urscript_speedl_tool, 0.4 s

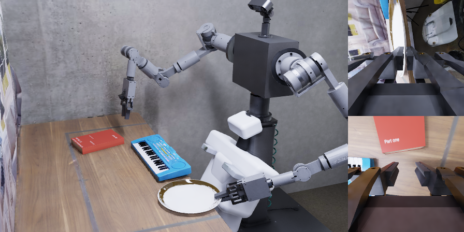R -270 749 2065, -16 99 -7, -45 0 89, 36. L 184 865 1402, -93 36 8, 36 93 -3, 6. Camera 878, 0 34 94, 100 0 0

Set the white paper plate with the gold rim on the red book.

speedl(in_tool([-0.021, 0.027, -0.016, -0.02, -0.07, 0.05]), a=5) # right
rq_move(128) # right
speedl(in_tool([0.000, 0.000, 0.000, 0.00, 0.00, 0.00]), a=5) # left
rq_move(255) # left
